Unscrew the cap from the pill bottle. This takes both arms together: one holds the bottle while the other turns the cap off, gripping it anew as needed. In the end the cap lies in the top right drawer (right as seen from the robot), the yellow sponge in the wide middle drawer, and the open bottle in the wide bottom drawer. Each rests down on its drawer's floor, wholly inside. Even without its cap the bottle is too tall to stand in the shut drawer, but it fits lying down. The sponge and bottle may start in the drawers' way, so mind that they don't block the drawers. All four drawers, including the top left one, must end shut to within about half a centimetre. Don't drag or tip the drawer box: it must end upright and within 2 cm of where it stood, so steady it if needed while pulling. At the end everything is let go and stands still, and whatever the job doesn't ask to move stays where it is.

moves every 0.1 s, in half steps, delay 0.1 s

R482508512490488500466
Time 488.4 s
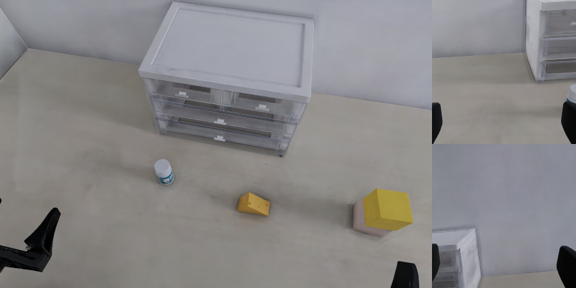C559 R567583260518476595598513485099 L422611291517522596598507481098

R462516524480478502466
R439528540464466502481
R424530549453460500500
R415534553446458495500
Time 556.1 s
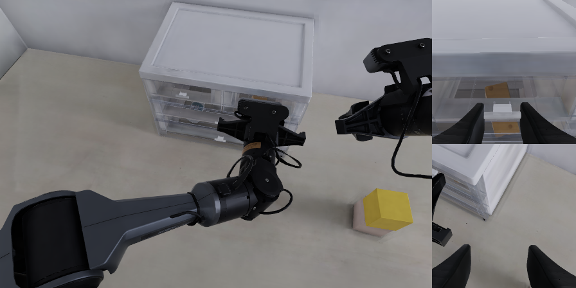C559 R560592318486583554597501524047 L526614344517530594598503482029

hold
hold
hold
hold
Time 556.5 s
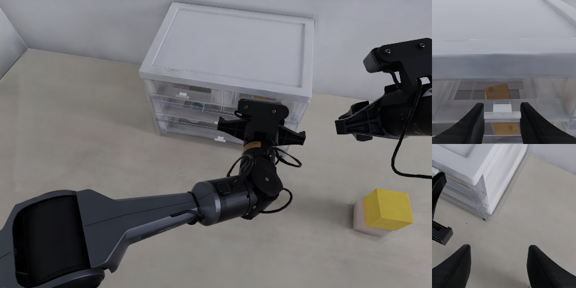C559 R560592318486583554597501524047 L526614344517530594598503481029

L500502500500500498522
L500502498500500498522
L500504498500498498513
L498506498
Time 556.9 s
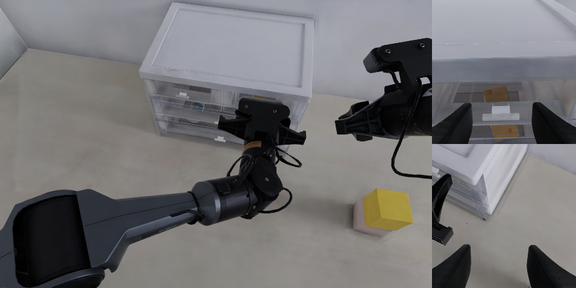C559 R560592318486583554597501524047 L527613345518529594598503481049

L498506498
L498506498
L498504498
L496500480
L493494465
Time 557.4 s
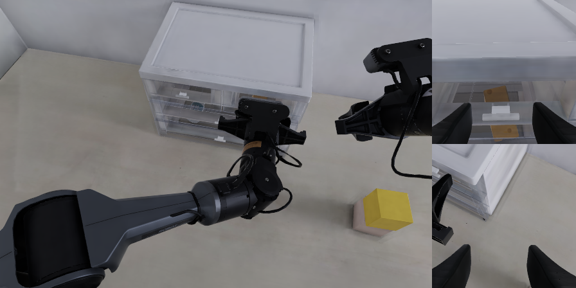C559 R560592318486583554597501524047 L526614345517529594598503481049

L486488444
L486476425
L489472429
L489474439
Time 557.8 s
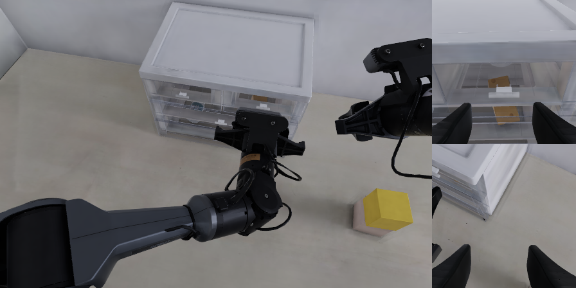C559 R560592318486583554597501524047 L525612337516529594598504482049

L490484463
L492490481
L494494491
L496496493
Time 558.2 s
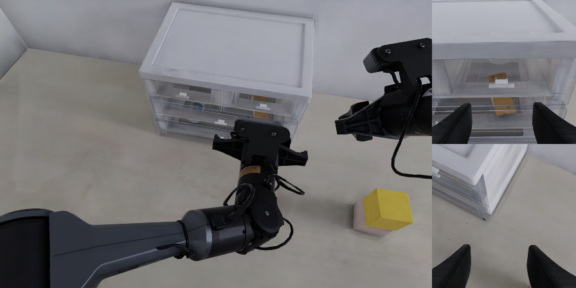C559 R560592318486583554597501524047 L524610332517529594598503482049

L496494493
L496494493
L497496495
L499496496
hold
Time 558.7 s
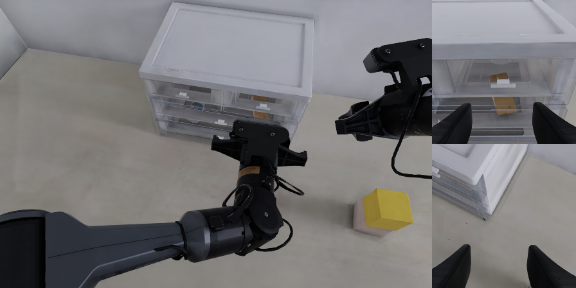C559 R560592318486583554597501524047 L523610331516529594598503482049

hold
hold
hold
hold
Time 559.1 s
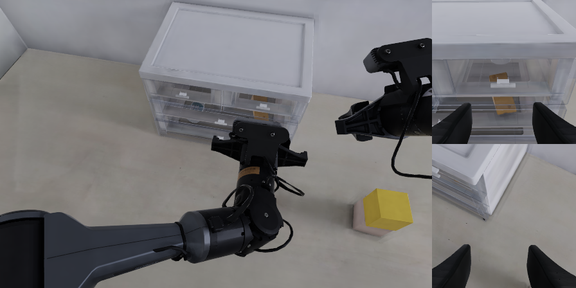C559 R560592318486583554597501524047 L523609331516529594598503482049

hold
hold
hold
hold
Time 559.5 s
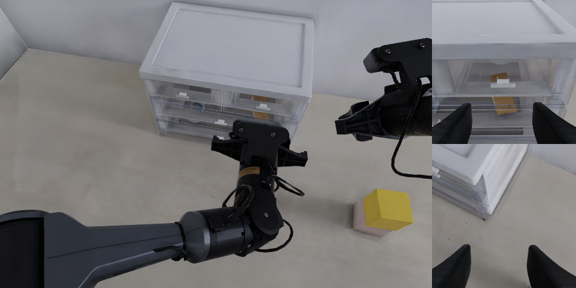C559 R560592318486583554597501524047 L523609331516529594598503482049

hold
hold
hold
hold
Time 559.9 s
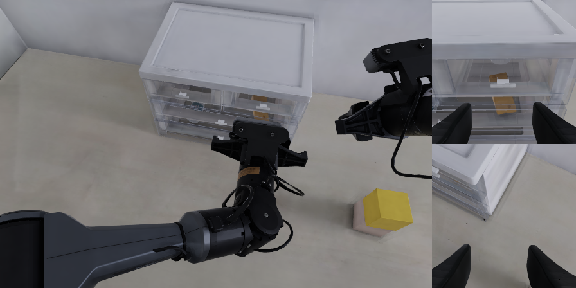C559 R560592318486583554597501524047 L523609331516529594598503482049

done
